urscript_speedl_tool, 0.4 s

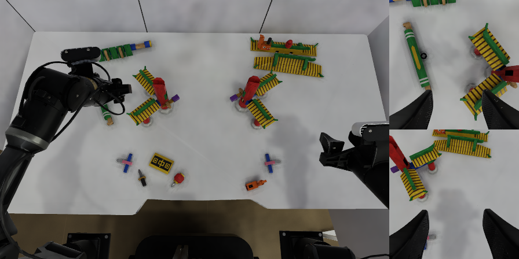R 312 516 140, -5 70 71, 100 1 7, 57. L -207 564 267, 5 91 40, 99 -9 8, 52. Camera 750, 0 96 29, 100 0 0

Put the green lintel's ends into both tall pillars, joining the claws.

speedl(in_tool([-0.001, 0.000, 0.002, 0.00, 0.00, 0.00]), a=5) # right
rq_move(108) # right
speedl(in_tool([0.001, -0.120, 0.202, 0.25, -0.18, -0.44]), a=5) # left
rq_move(120) # left
